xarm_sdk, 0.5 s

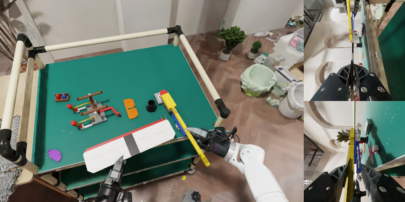R 487 -213 72, 65 76 4, 5 0 -100, 33. L 436 58 61, 87 -49 4, 5 1 -100, 4. Camera 183 14 767, 56 -15 -82, -24 -97 1
right.set_servo_cartesian([487.1, -212.8, 72.4, -88.0, -1.9, -40.9])
right.set_gripper_position(326)
left.set_servo_cartesian([436.0, 58.2, 61.2, -87.7, 1.9, -119.2])
left.set_gripper_position(39)

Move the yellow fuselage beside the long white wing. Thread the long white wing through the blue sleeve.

right.set_servo_cartesian([486.9, -212.7, 72.2, -87.9, -1.9, -40.9])
right.set_gripper_position(0)
left.set_servo_cartesian([437.7, 46.9, 61.4, -87.7, 2.0, -119.3])
left.set_gripper_position(0)
